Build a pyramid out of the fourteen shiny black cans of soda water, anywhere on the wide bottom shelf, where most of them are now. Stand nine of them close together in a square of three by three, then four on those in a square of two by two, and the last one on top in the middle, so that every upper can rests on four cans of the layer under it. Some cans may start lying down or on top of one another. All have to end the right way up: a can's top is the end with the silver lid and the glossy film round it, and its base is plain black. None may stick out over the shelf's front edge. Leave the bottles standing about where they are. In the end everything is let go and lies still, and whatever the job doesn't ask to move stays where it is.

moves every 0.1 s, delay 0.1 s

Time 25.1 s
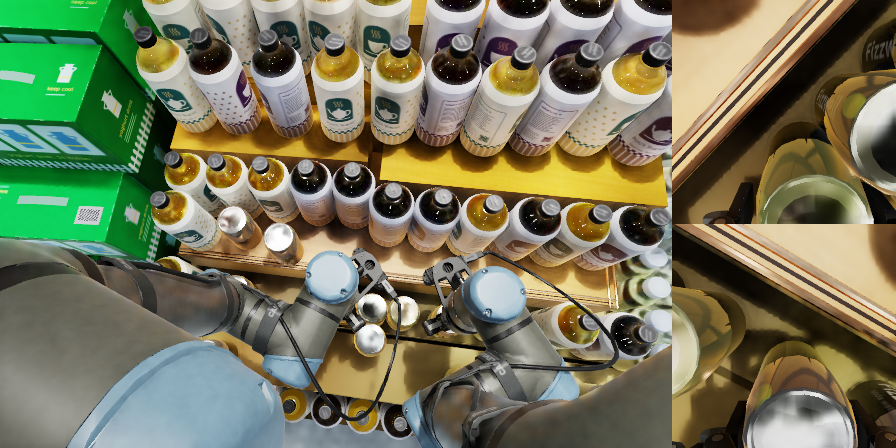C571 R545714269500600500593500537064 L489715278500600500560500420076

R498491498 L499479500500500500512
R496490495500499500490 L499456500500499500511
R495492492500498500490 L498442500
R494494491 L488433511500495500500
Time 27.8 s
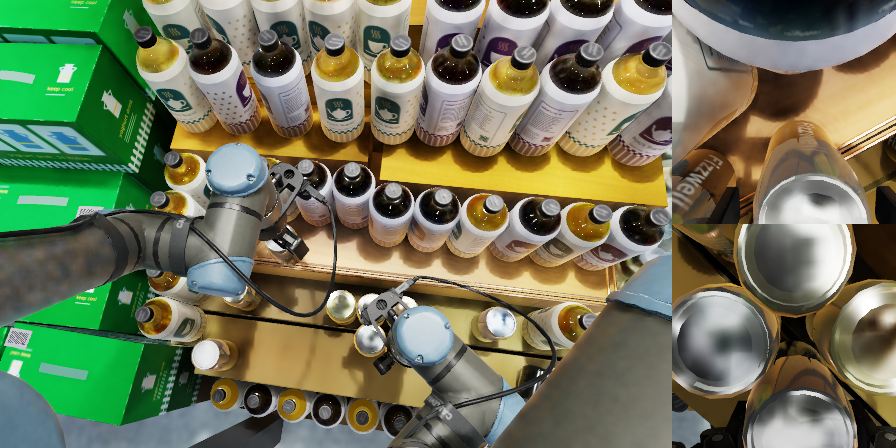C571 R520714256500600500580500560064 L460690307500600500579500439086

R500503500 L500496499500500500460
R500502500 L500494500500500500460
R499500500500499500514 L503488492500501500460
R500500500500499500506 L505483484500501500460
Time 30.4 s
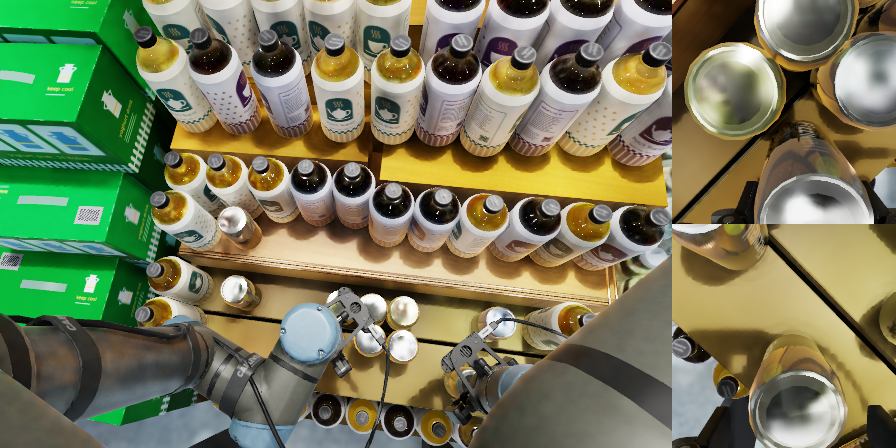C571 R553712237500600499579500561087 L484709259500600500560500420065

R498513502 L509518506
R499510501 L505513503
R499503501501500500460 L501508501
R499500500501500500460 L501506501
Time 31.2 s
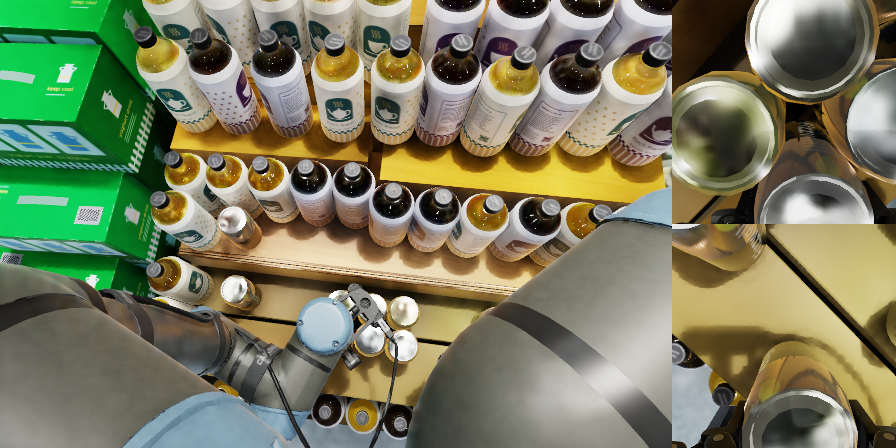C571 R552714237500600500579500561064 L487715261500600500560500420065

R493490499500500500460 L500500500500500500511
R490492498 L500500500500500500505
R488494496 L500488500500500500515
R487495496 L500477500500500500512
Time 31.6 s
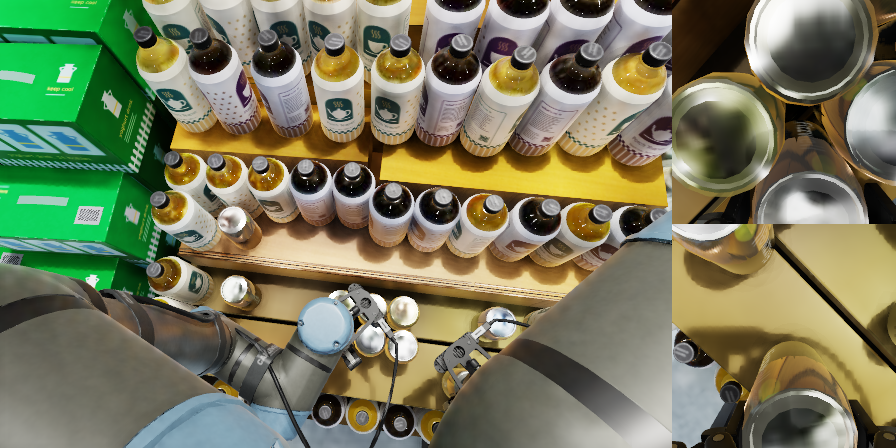C571 R549711237500600500579500561064 L487715261500600500560500420076

R487496496 L491468504500501500511
R486496497 L482469508
R481495495 L459477518500504500500
R475495493 L444485525500506500500
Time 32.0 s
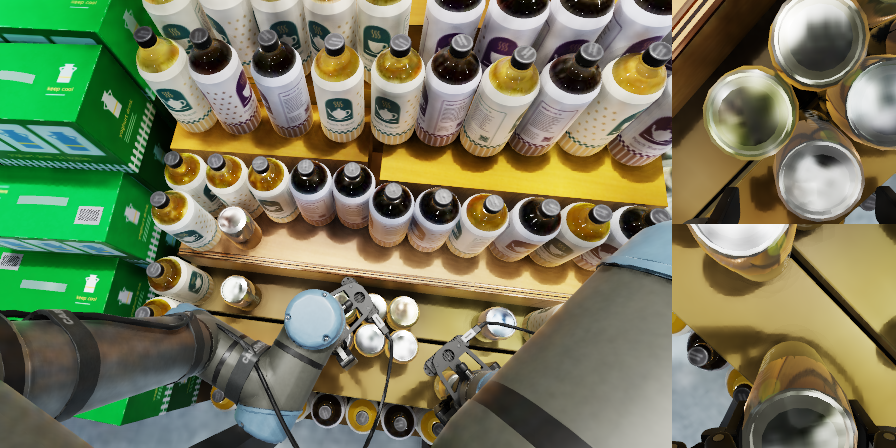C571 R545710235501600500579500561064 L481704264500600500559500419087

R455492488 L430494530500510500500
R440491485 L430496531500511500500
R425490485 L429500531500511500500
R422492489 L429502531500511500500
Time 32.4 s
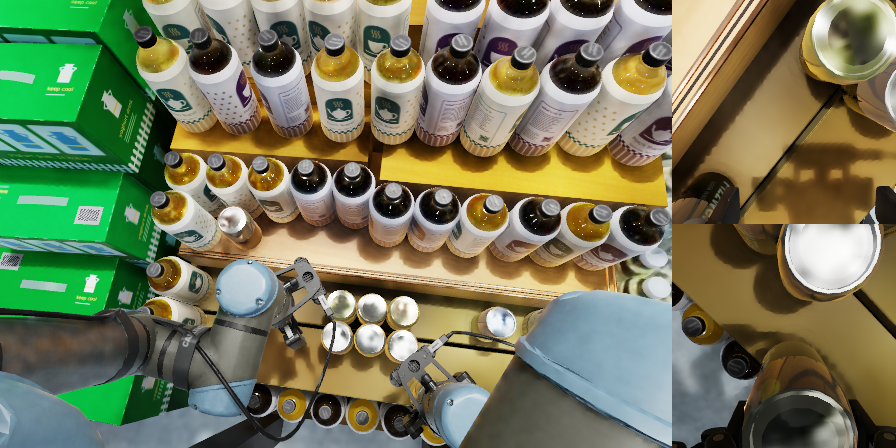C571 R526707230501600500579500561064 L456702275500600499548499412087

R426493500 L433507529500509500500
R432494509 L436511527500508500500
R457496519 L454514520500505500500
R477498522 L469515514500503500500
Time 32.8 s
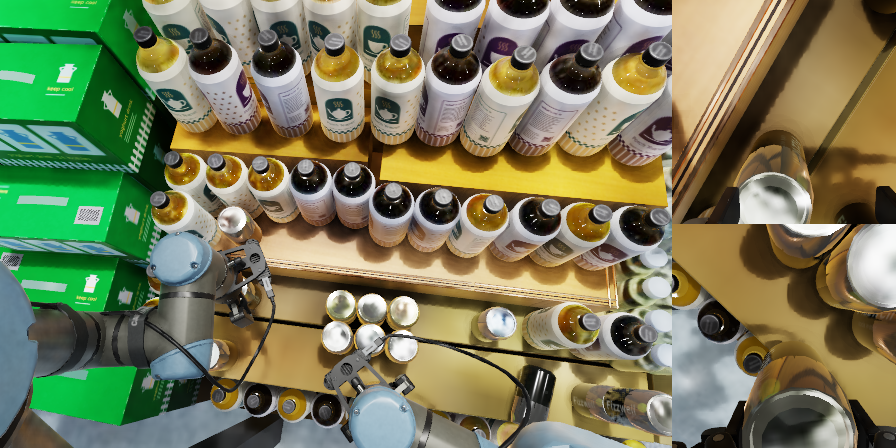C571 R502705232501600500579500561064 L433705285500600500539500408087

R495500516 L488510505
R497499508 L495504502
hold
hold
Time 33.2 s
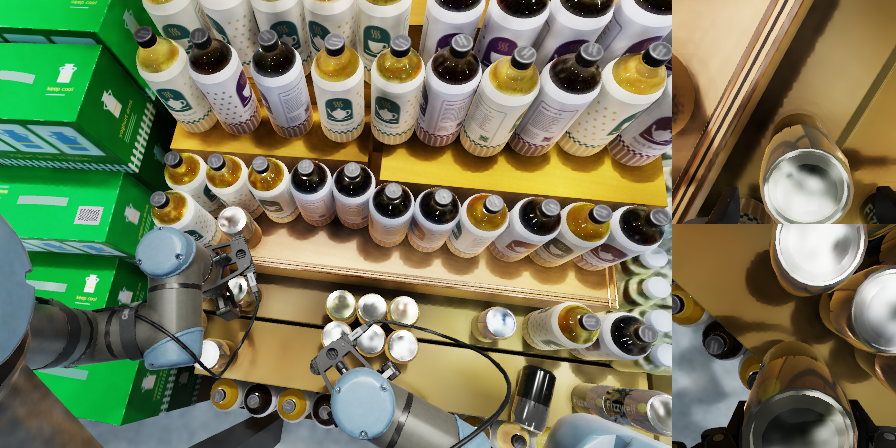C571 R501705236501600500579500561064 L430708286500600500538500408087

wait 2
R500508507 L501508500
R501516513 L502516501
R502523515 L502521501
R502522511 L501519501
R501517506 L501514500
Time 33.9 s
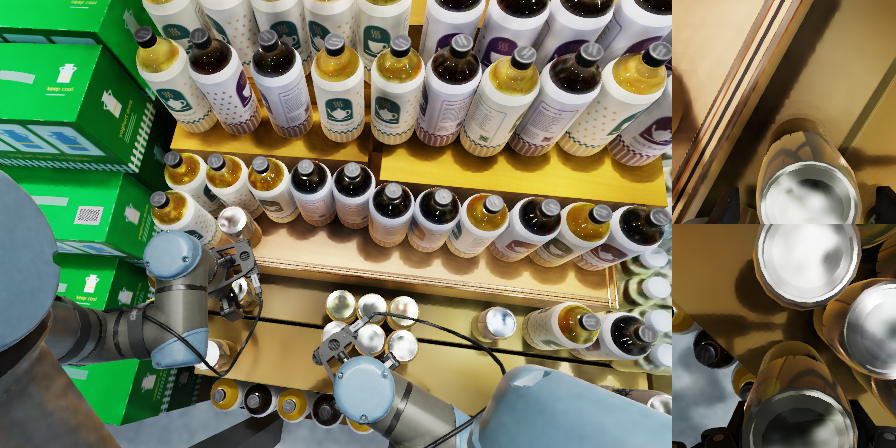C571 R501711241500600500579500561064 L431713286500600500538499408087

R500513503 L500510500
R500508501 L500504500500500501460
R500506500 L500500501500500501460
R500503500 L500496501500500500460
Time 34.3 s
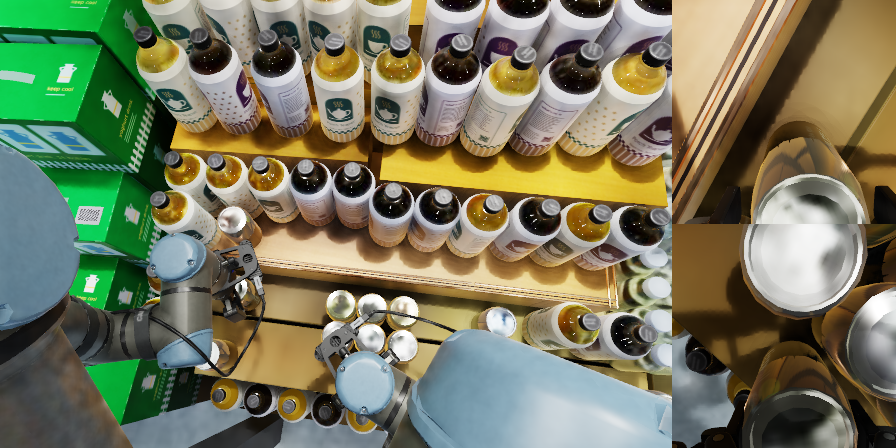C571 R501715241500600500579500561064 L431716286500600499538500408071

L500494501500500500460
R500501500500500500514 L501492500501500500460
R500500500500500500507 L501491498501500500460
R500500500500500500512 L504492495500500500460
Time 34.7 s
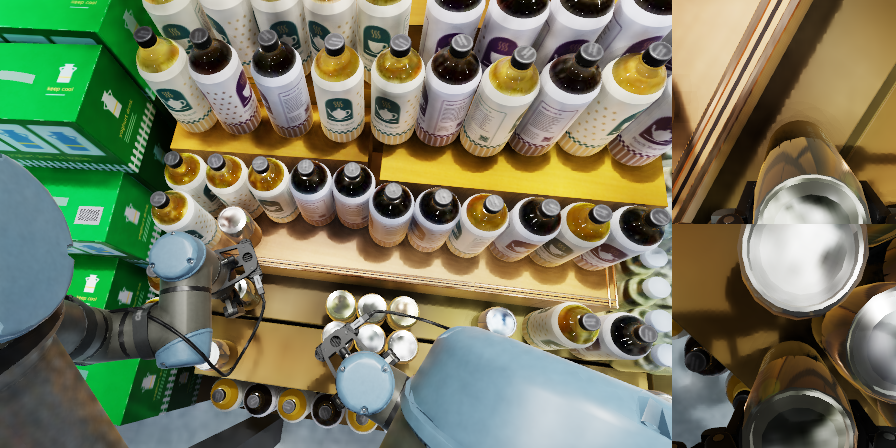C571 R501715241500600500579500561068 L431713286500600500538500408065

R500500500500500500507 L506493494
R500489500500500500515 L509495492
R500477500500500500513 L509495492500499500490
R509467503500501500512 L513495488
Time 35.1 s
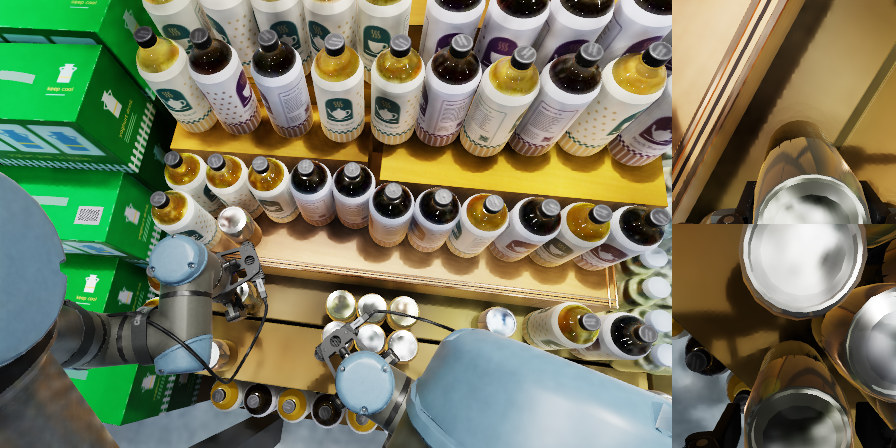C571 R501712241500600500579500561087 L434711283500600499538499408065

R518467506 L516494485501497500490
R542473514500504500500 L530492471501495500490
R558479520500505500500 L541491460501493500490
R572486525500508500500 L551491450500491500490
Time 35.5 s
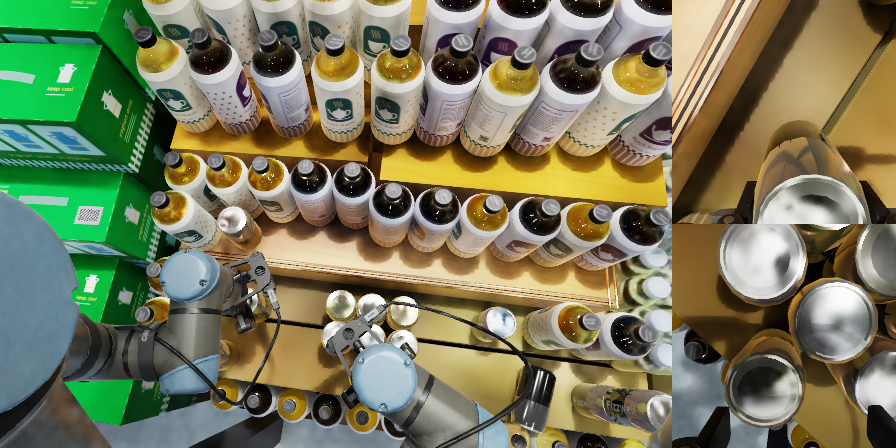C571 R514702246500600500582500557088 L444709274500600500543500410065

R572488526500508500500 L552492449500490500490
R573493526500509500500 L554493448500489500490
R574495525500509500500 L554494447500490500490
R574500525500509500500 L552495450500492500490
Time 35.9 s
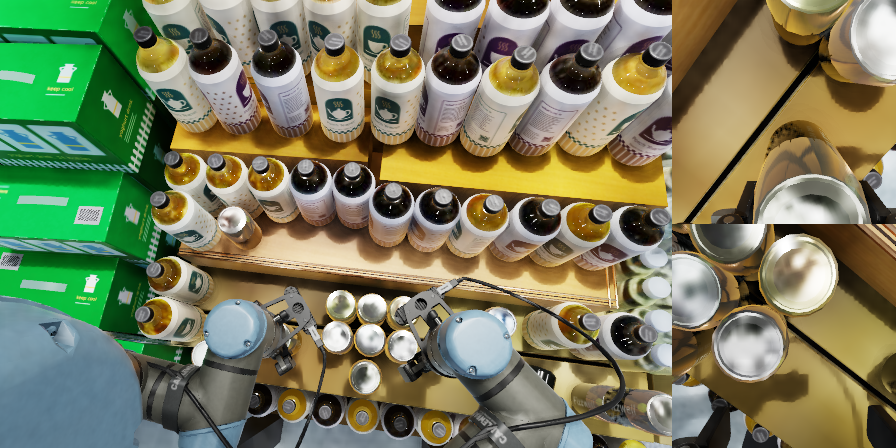C571 R540699255500600500587500549088 L463706255500600500555500416065

R574503526500509500500 L549496452500493500490
R568513524500507500500 L537497464500496500490
R563520521500506500500 L527498475500497500490
R541525514500504500500 L512499490
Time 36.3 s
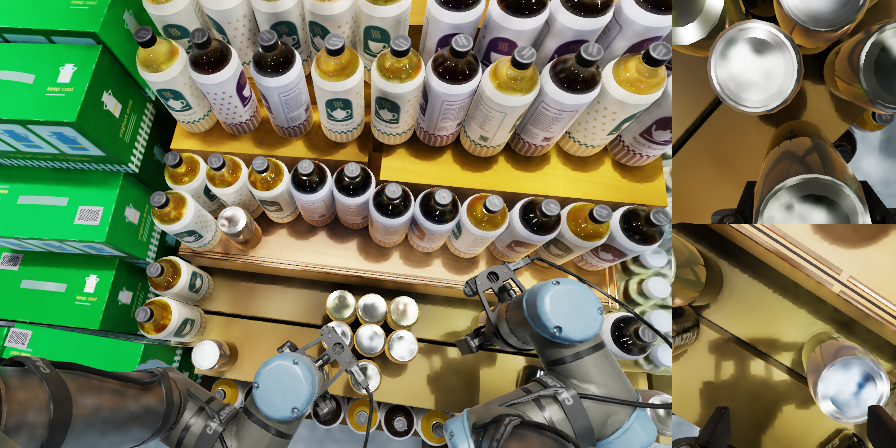C571 R565702264500600500592500540088 L477705240500600499560500420065

R524524508 L506499496
R506516502
R503507501
hold
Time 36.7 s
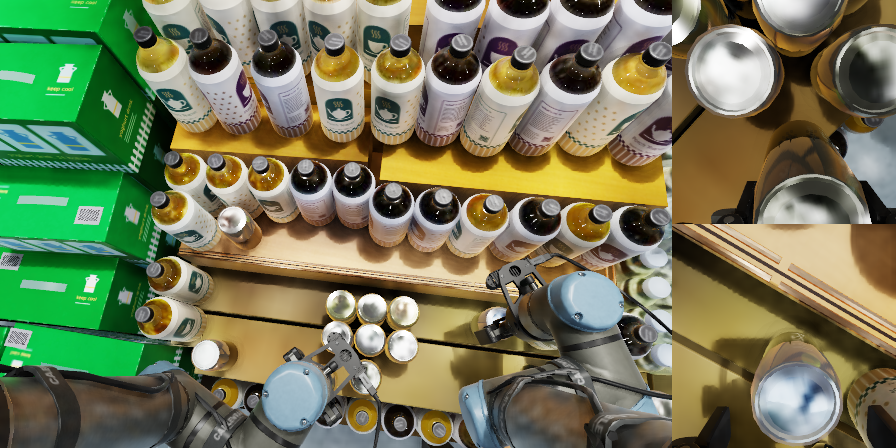C571 R571708266500600500592500538088 L478705239500600499560500420065

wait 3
R499508501 L508508506
R498516503 L515515512
R498520504 L518522513
R499518503 L514522510
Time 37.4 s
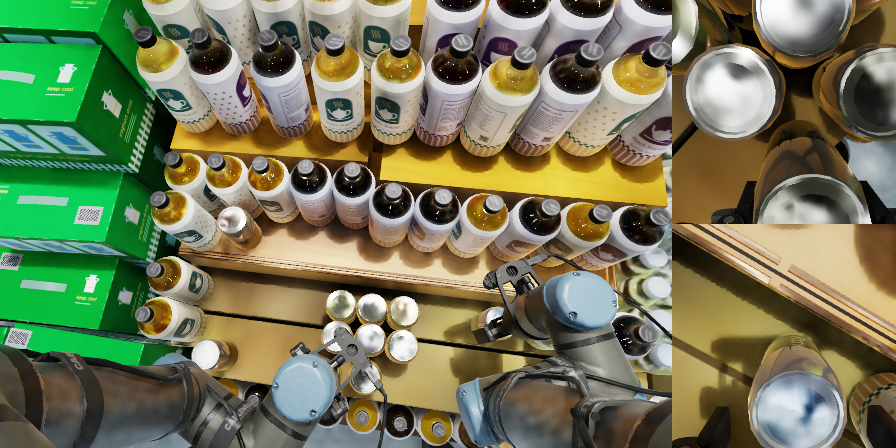C571 R570712267500600500592500538088 L482709243500600500560500420065

R499513501 L508518505
R500509500 L504514502
R500503500500500500460 L501509499
R500499501500500500460 L500507499
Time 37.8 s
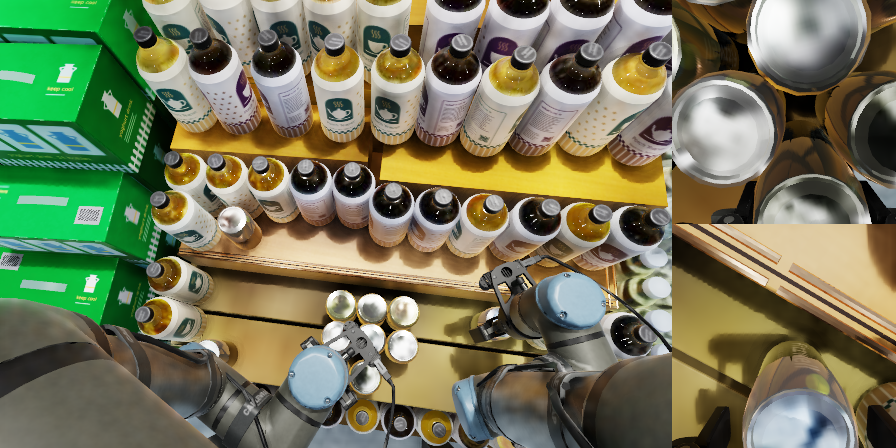C571 R570716267500600500592500538087 L484714244500600500560500420065

R500496501500500500460 L500503499
R500494501500500500460 L500502499
R497490497500500500460 L500501499500500500514
R494487494500500500460 L500501500500500500505
